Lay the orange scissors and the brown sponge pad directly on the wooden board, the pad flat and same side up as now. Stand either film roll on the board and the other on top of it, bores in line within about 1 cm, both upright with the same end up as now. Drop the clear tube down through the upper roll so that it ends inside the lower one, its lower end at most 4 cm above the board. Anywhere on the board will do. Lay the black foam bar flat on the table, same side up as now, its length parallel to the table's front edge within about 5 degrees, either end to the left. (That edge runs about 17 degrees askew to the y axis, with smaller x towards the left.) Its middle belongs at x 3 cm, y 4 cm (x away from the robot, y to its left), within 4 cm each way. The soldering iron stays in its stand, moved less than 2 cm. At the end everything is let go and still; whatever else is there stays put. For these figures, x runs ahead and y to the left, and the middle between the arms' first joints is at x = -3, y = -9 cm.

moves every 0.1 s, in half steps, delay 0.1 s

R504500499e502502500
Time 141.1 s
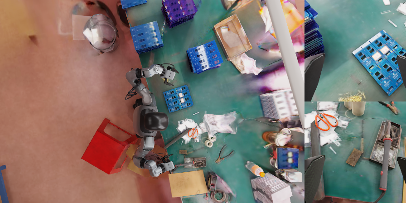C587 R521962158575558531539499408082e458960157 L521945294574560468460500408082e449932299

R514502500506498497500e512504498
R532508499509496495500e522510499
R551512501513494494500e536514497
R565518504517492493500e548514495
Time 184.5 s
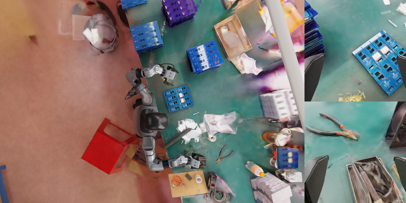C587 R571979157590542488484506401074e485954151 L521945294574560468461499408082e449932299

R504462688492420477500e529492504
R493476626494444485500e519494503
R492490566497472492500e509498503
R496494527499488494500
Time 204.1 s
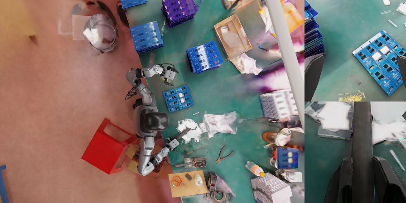C587 R527999191559563550564501423019e469943146 L521945294574560468461499408082e449932299

R516474514
R519474517
R519474517
R517476516
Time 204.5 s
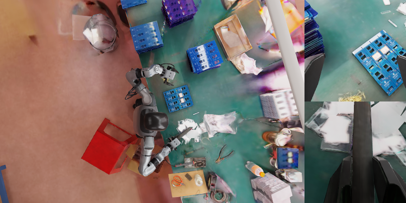C587 R530995193560562551564501423019e471942145 L521945294574560468461499408082e449932299

R518474515
R516476514
R509484509
R505494503
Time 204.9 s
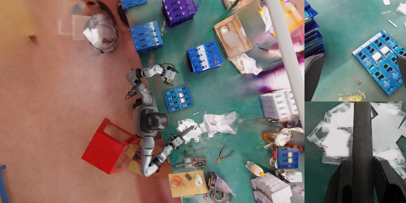C587 R533991196559563551564502423019e474942145 L521945294574560468461499408082e449932299

R504496501
R504494501
R502496502
R502496502
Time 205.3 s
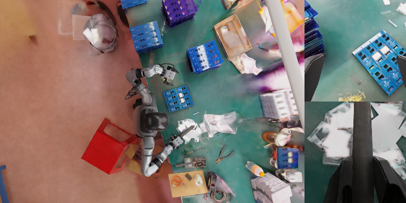C587 R533991196559563550564502423019e474942145 L521945294574560468461499408082e449932299

R502496502
hold
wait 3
R501500504e502504500
R500504516504498501490e505514503
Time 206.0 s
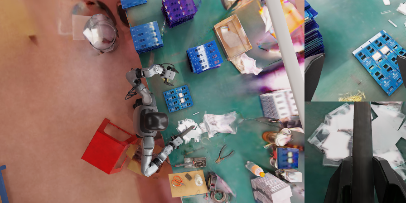C587 R533990196560562551564501423019e475943145 L521945294574560468461499408082e449932299

R497508535510492502490e513526506
R492516556515486506490e520538511
R489520574515480508490e531548518
R480520598515472508490e544554524
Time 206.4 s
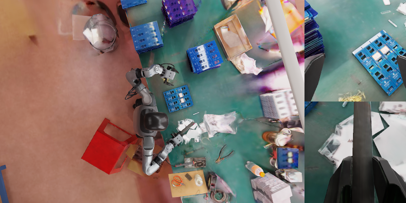C587 R534990204557558558567508426019e478948147 L521945294574560468461499408082e449932299

R467520616515462508490e555554532
R451518631513452508490e565552541
R432516638509442507490e572546552
R415514634502434502490e580534559
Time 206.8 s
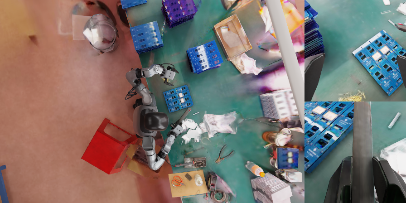C587 R529990227539550577583517447019e488957154 L521945294574560468461499408082e449932299

R399514622495430497490e580522565
R390520603489428494490e579510569
R387526580484428490490e571502572
R393534554480432485490e563492569
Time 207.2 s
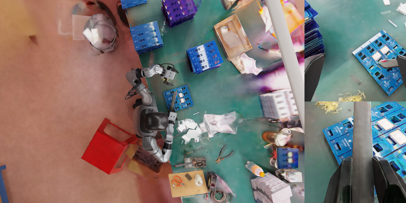C587 R513990250505549587598513487019e503961166 L521945294574560468461499408082e449932299

R404538533479440483490e552488563
R421538516479450483490e543484554
R444534504483462484490e529486542
R467524499488476490490e518490528
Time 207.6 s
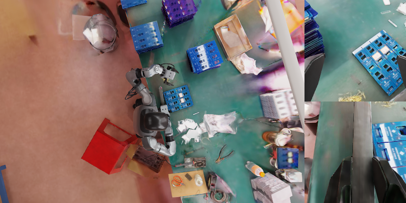C587 R498994257481558579598503521019e512959176 L521945294574560468461499408082e449932299

R485514496493488495490e508496513
R496508499495494497490
R498504500
hold
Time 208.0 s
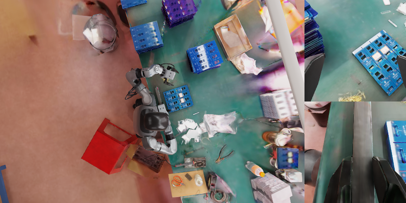C587 R495996256477562575596502528019e514958179 L521945294574560468461499408082e449932299

hold
hold
hold
hold
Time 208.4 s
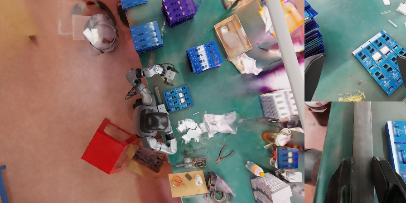C587 R495996256477562575596501529019e514958179 L521945294574560468461499408082e449932299

hold
R503506493
R504512487
R504510487
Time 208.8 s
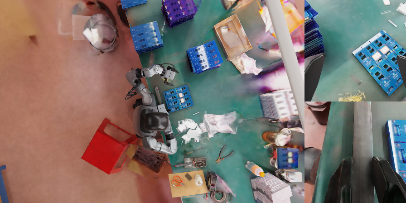C587 R495997256477563574596501529019e514958179 L521945294574560468461499408082e449932299

R501512492
R498512498
R498514500
R500512498
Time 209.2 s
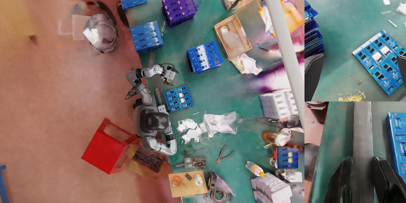C587 R496999255477563574596500529019e514958178 L521945294574560468461499408082e449932299

R498506500
R496502501
R498502498500502502524
R496500499502500502524
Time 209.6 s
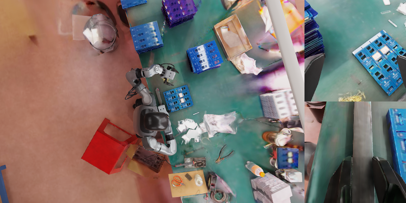C587 R496999254477563574596500529024e513959178 L521945294574560468461499408082e449932299

R496500501502500502518
hold
hold
hold
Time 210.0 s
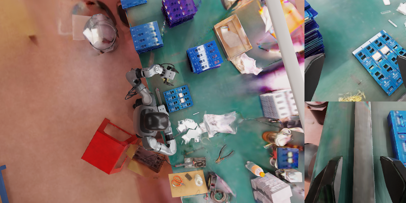C587 R495999255477562575596501529042e513959177 L521945294574560468461499408082e449932299

hold
R502490498
R503482495
R503470493500500500517
R501462494500500500517
R499468494500500500509
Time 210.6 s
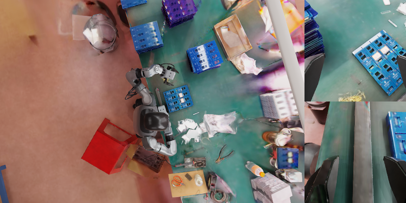C587 R496998254477562575596501529054e514958177 L521945294574560468461499408082e449932299

R500480498
R500490500
R502494502
R502494502
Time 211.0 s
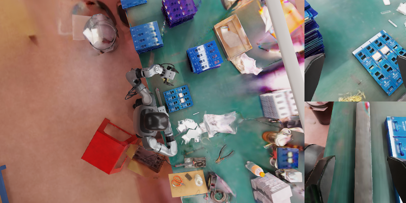C587 R495995253476562574596501529058e514956176 L521945294574560468461499408082e449932299

R502494502
R502494502
hold
hold
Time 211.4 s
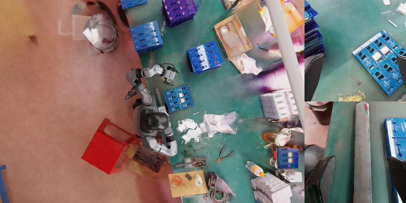C587 R496995253476562575596501529058e515956176 L521945294574560468461499408082e449932299

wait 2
R510502502500504500500e500500500
R542504510499518496500e503500504
R590506519497536490500e506500511
R635504522494556489500e509498519
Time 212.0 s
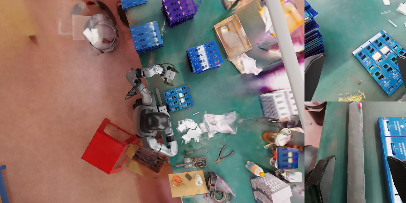C587 R500995254482563576597499523058e515956177 L521945294574560468461499408082e449932299

R670498515490572487500e510498525
R690492500488586490500e510496527
R697486479489592494500e513494530
R688486456488596502500e510492529
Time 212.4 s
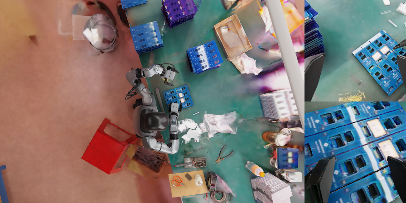C587 R528994256520567572598492481058e517956181 L521945294574560468461499408082e449932299

R665486439487594510500e511492531
R633490430487590518500e509492533
R598494425487580524500e509492531
R564500430490568530500e508492527
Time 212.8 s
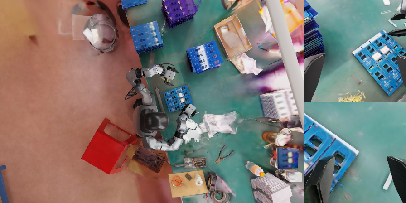C587 R555992247550574546574492433058e518954187 L521945294574560468461499408082e449932299

R538506440491556532500e506492523
R517506453492542529500e505492521
R505506465494530525500e504494516
R501504480496518517500e503494510
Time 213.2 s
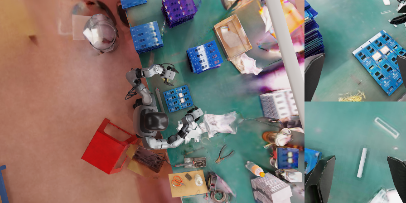C587 R561993237547584525549498413058e519954191 L521945294574560468461499408082e449932299

R501500492499508508500e503496506
hold
hold
hold
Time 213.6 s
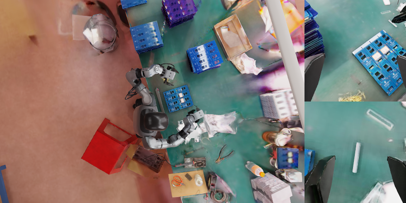C587 R561993235544587522544500410058e519953192 L521945294574560468461499408082e449932299

hold
R503510504500504500468
R505522505500508500468
R510532502498512498482
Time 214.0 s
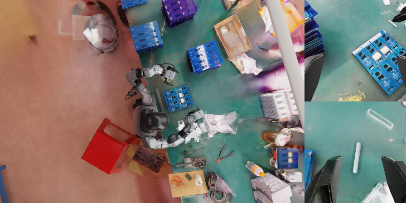C587 R561994236544587522543501410037e519953192 L521945294574560468461499408082e449932299

R510536500498514498500
R510538499498514498500
R510536499498514498500
R508530497498512498500
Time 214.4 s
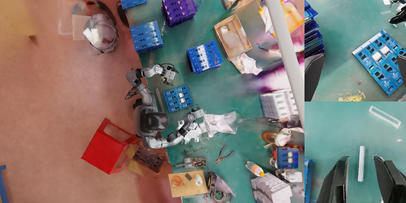C587 R562999237546587518535501406027e518955195 L521945294574560468461499408082e449932299

R505522495498508500500
R503514495
R501508496
R502502498498500498473
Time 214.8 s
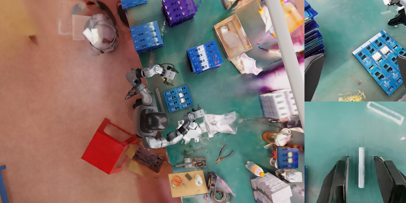C587 R563999237546587516531501405027e518955196 L521945294574560468461499408082e449932299

R502502498498500498473
R500502498498500498488
hold
hold
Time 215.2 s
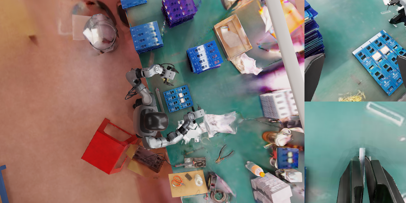C587 R563999237546587516531501405005e518955196 L521945294574560468461499408082e449932299

hold
R500490500500494500496
R498478500500490500496
R498468502500486500496
R501468506502490500496
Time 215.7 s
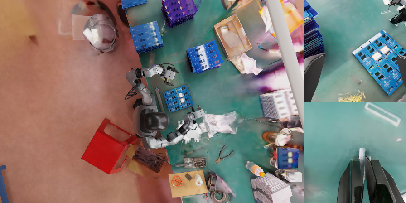C587 R563999236546587516535499406005e518955195 L521945294574560468461499408082e449932299

R499466504507494491496
R496464501510496484496
R496458503515496478496
R499462506513496480496
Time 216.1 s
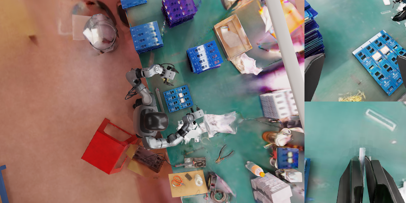C587 R562997236550584520539499408005e518956192 L521945294574560468461499408082e449932299

R499460504513496480496
R500460502513498478496
R498458500513498476496
R500462500511498478496
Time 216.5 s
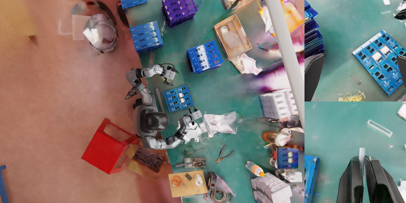C587 R561991237560575528542501409005e515960187 L521945294574560468461499408082e449932299

R500462498511498478496
R500462498511498476496
R498458498512498474496
R498464500511498478496
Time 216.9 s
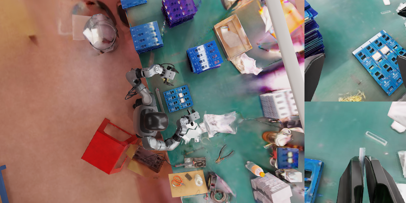C587 R560986236567566533543501410005e513962184 L521945294574560468461499408082e449932299

R498464498511498478496
R498464498511498478496
R497460496513498476496
R498466498511498480496
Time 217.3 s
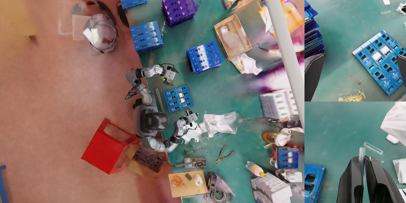C587 R560980236575555537544500410005e510964180 L521945294574560468461499408082e449932299

R498466498511498478496
R497464496511498476496
R497460494512498474496
R497464496511498478496
